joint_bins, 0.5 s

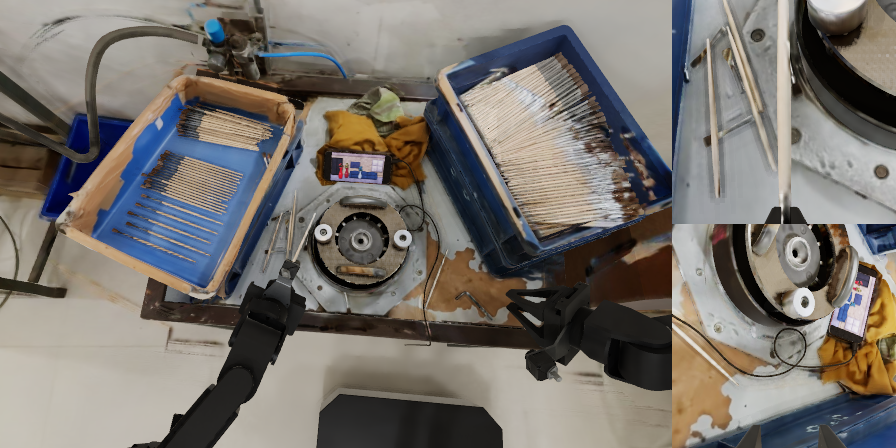R joints -89 31 72 -104 -54 40 52, 544 10 271, 38 61 -69, 70 30 65, 22. L joints 57 -77 -66 112 73 16 -47, 561 381 130, 65 -8 -75, -30 -94 -16, 3. Torso joints 100. Base. Camera 457 282 886, 29 2 -96, 9 -100 1

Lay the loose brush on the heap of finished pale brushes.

148 129 120 133 174 137 93 58 144 127 135 141 126 89 114 0 128 128 128 128
